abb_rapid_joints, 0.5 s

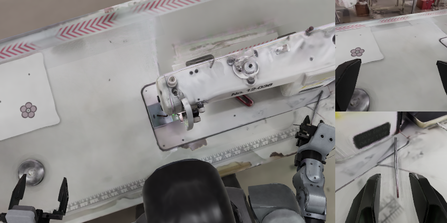R joints 39 -12 -27 -34 42 18 -8, 123 -366 27, 71 -53 -46, -60 -80 -1, 30. L joints 11 19 79 -40 -23 50 -84, 156 285 141, 90 -35 -25, -36 -93 1, 82. Camera 111 23 901, 16 -4 -99, -27 -96 0
T_ROB_R: MoveAbsJ [38.8,-11.9,-26.7,-34.4,42.1,17.5,-8.4], vmax, fine, tool0;
T_ROB_R: g_MoveTo 29.8;
T_ROB_L: MoveAbsJ [10.8,19.0,79.5,-40.5,-22.9,49.6,-83.7], vmax, fine, tool0;
T_ROB_L: g_MoveTo 81.8;

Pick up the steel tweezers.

T_ROB_R: MoveAbsJ [35.0,-11.4,-25.0,-28.2,38.9,14.9,-8.1], vmax, fine, tool0;
T_ROB_R: g_MoveTo 28.3;
